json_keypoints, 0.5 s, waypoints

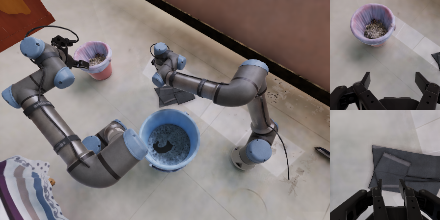R 482 71 131, -8 -4 -100, 43 -90 1, 36. L 374 507 426, 46 -1 -89, -1 -100 1, 88. Camera -203 29 1126, 43 2 -90, 3 -100 -1
{"right": {"points": [491.0, 76.0, 250.9, 469.7, 96.1, 131.2, 493.7, 45.2, 131.6]}, "left": {"points": [318.9, 508.8, 532.3, 373.6, 453.5, 426.3, 374.5, 561.0, 425.2]}}

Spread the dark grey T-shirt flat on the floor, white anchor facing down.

{"right": {"points": [504.3, 128.0, 223.9, 477.0, 143.5, 105.1, 501.3, 96.2, 105.3]}}
